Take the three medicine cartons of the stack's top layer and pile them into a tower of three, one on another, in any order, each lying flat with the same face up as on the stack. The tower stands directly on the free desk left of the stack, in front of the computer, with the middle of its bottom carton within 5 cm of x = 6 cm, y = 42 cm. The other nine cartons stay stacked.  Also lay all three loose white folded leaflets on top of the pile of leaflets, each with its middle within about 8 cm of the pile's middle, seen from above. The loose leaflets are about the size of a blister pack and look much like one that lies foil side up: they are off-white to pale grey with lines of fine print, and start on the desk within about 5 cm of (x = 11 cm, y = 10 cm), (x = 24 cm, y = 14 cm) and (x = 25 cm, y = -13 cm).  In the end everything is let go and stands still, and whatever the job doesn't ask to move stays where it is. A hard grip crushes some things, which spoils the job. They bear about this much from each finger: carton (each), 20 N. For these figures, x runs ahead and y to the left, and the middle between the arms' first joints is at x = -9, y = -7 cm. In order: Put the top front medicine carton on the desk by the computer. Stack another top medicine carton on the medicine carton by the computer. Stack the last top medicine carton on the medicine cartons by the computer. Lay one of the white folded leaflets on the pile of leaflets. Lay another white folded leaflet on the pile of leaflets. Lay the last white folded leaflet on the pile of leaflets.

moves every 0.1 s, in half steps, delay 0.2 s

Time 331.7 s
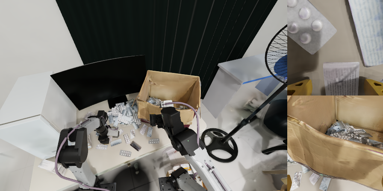C547 R523640345488551585599502512094 L433719346508600501505501400052

hold
hold
hold
L502502500500500500477
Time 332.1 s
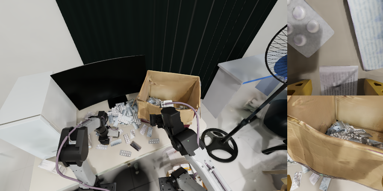C547 R523640345488551585599502512094 L433719346508600501506500400052

L502502500500500500477
L500502498498500500489
L500502498498500500494
L502500500500500500494
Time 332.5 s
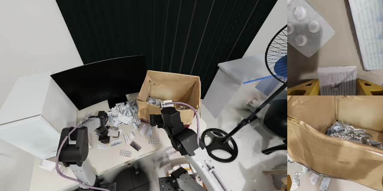C547 R523640345488551585599502512094 L433719346508600501506500400035

L502500500500500500494
L502480500500500500504
L500458500
L485424530503502503500
L470392573515504507500
L443396623523506515500
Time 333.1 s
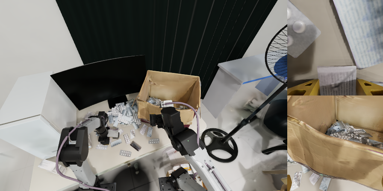C547 R523640345488551585599502512094 L433717342508599493506493400035

L419422638522508523500
L405454635516504528500
L403464626514502530500
L409468615515500524500
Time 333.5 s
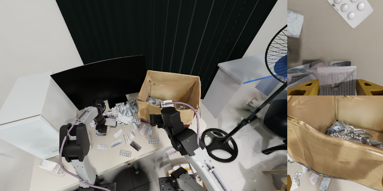C547 R523640345488551585599502512094 L424704366500600503505503400035

L413472608516498520500
L420480593514496513500
L426488584512494509500
L439504564511496506500
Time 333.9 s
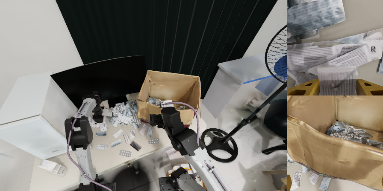C547 R523640345488551585599502512094 L414703383493599509507509401035

L450516551509498504500
L463518529507500506500
L473514519507500506500
L477506511507500506500
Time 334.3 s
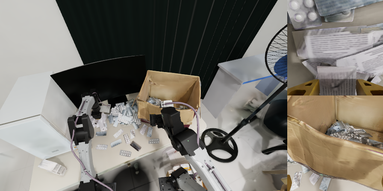C547 R523640345488551585599502512094 L409708390492599510510511401035

L479510502
L480508496
L480504498
L480500496
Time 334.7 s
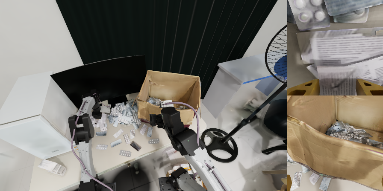C547 R523640345488551585599502512094 L409710391492599512510513401035

L480498498
L480498498
L480496498
L480496498
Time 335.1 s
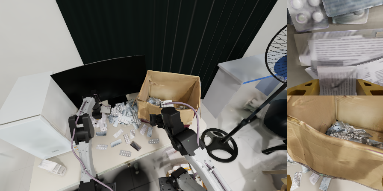C547 R523640345488551585599502512094 L409710391492599512510513401035

L482496498
L486494499
L494494501
L498494502
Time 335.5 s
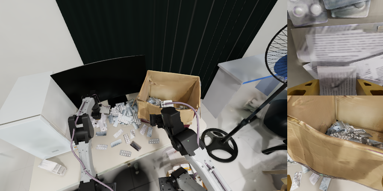C547 R523640345488551585599502512094 L407710390490599512510513401035

L500494500
L502494500
L502494500
L502494502
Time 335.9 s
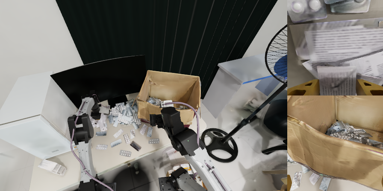C547 R523640345488551585599502512094 L406711390490599512509513401035

L500494502
L502492502
L502492502
L502494502
L500494502
L500494502
L502494502
L502494502
L500494502
L500494502
L502494502
L502494502
L500494502500500498517
L500494502500500498517
L500480502502500498510
L497466503
L519448490501488496500
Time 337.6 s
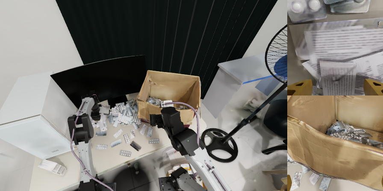C547 R523640345488551585599502512094 L406710390490599512509513401051

L539436480503476495500
L580450460505454489500
L619470442506438483500
L650500422501430476500
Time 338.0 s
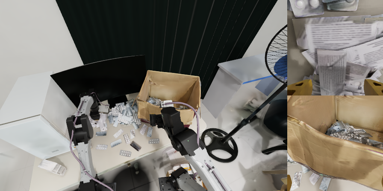C547 R523640345488551585599502512094 L411700385490599512522514403051

L655518419501422469500
L649524416503422466500
L647524417506422462500
L649524416512432455500
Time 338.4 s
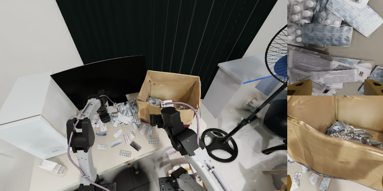C547 R523640345488551585599502512094 L435700374498599516553515416051

L651528418517440450500
L649536416522448445500
L647542415523456444500
L635546415522462445500
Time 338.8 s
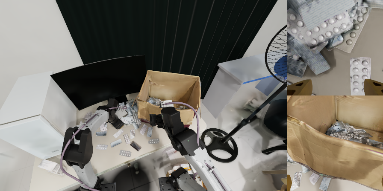C547 R523640345488551585599502512094 L460701365516590540575515435051

L622550418521464451500
L598552427517468461500
L575552439515468468500
L545554463509470479500
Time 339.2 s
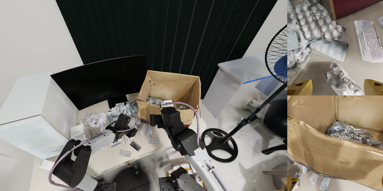C547 R523640345488551585599502512094 L484704355536571560583504445051

L527560479505474489500
L506570493496480499500
L491576494488486508500
L485562493490490508500
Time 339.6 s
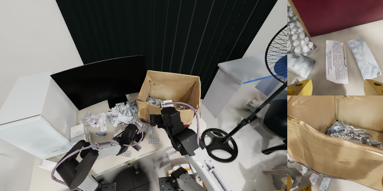C547 R523640345488551585599502512094 L492706354538562569588499452051

L490546492492494507500
L490540490492494507500
L490542488492496508500
L490542488492496508500
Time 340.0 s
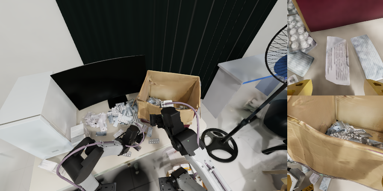C547 R523640345488551585599502512094 L492708354536562569589499454051

L491542486492496508500
L492534488492498507500
L494522490495498503500
L497510495
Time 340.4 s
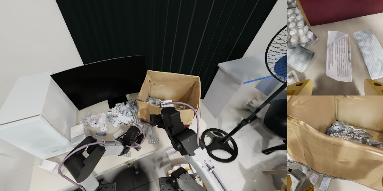C547 R523640345488551585599502512094 L491711353534565568589500455051

L498506498
hold
hold
hold
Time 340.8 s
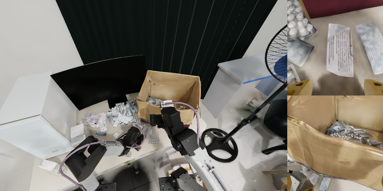C547 R523640345488551585599502512094 L490714352532568566590501456051

hold
L511508515488504508500
L520518531475506513500
L528510541482506508500
L535488547499506496500
L518494531503504495500
L509498523
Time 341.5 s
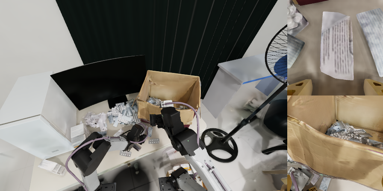C547 R523640345488551585599502512094 L493718355528576559589502455051

L506498520
L502502517
L501502515
L499502512
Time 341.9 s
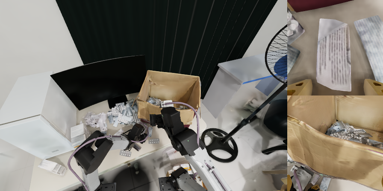C547 R523640345488551585599502512094 L494718356530574560589501455051

L499502512
L499502512
L500502510
L498502508
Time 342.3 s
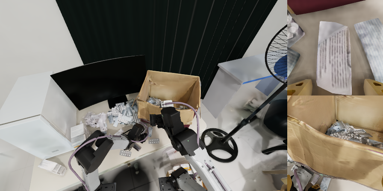C547 R523640345488551585599502512094 L494718357530574560589501454051

L499502504
hold
hold
hold
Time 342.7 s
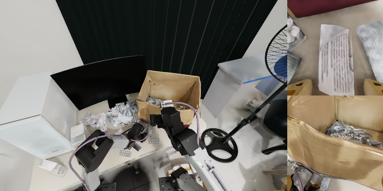C547 R523640345488551585599502512094 L494718358531574560589501454051

hold
hold
L498500500498500500477
L500500500498500500477
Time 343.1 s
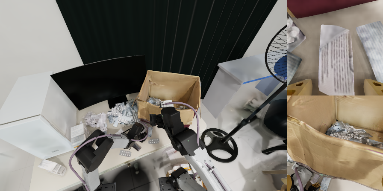C547 R523640345488551585599502512094 L494718358531574560589501454046

L500500498498500500489
L503500497500500500494
L503500497500500500494
L503500497500500500494
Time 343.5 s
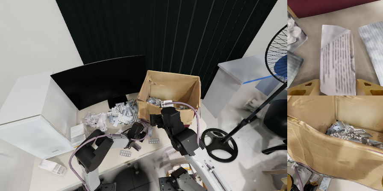C547 R523640345488551585599502512094 L494718358530575559589501454035

L501488496500500500504
L499474496
L495466485
L491460474
L487462464
L489460459507500495500
L492448463508500493500
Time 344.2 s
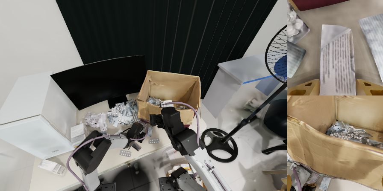C547 R523640345488551585599502512094 L491718354528577556589501454035

L493438468508498493500
L460422493510478494500
L427414515510460494500
L385418547514438493500
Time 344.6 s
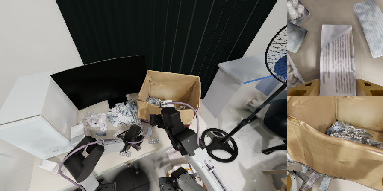C547 R523640345488551585599502512094 L488713348528579555589501454035

L359424576516424493500
L344434585515422495500
L346432587517424496500
L349426592521428496500
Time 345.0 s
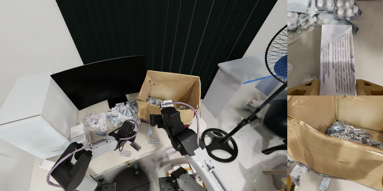C547 R523640345488551585599502512094 L468708354508580559599501484035

L347432590521430498500
L348448586518434500500
L350464578514436501500
L358470571512440503500
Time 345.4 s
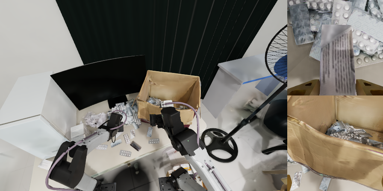C547 R523640345488551585599502512094 L440702368484578561597500525035

L366470569514442503500
L379470566516446503500
L386474561515450505500
L398476554515454505500
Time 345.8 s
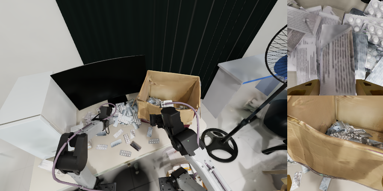C547 R523640345488551585599502512094 L422702377469578555588500548035

L405478549515456507500
L426490539515464507500
L440502532513470507500
L460506522513478507500
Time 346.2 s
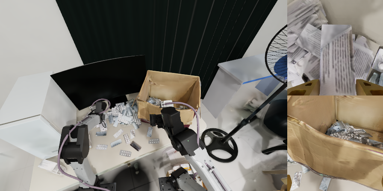C547 R523640345488551585599502512094 L408706384458577548576501565035

L471500518513484507500
L478490516513488507500
L481490510511490506500
L482490508511492506500
